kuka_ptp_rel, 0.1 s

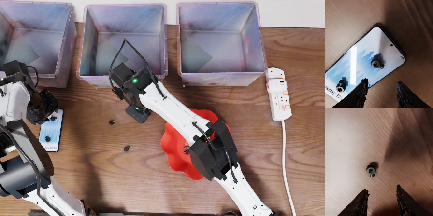R joints 46 146 134 -76 0 -7, 356 102 63, 4 1 -100, 79 -62 2, 30. L joints 25 115 82 -54 3 -22, 344 418 64, 6 1 -100, 74 -67 4, 32. Camera 57 45 914, 35 0 -94, 2 -100 1

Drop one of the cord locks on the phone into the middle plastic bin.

L: PTP_REL {A1 -0.04, A2 -0.09, A3 -0.19, A4 0.08, A5 -0.03, A6 -0.07}
L: GRIP(30.1)
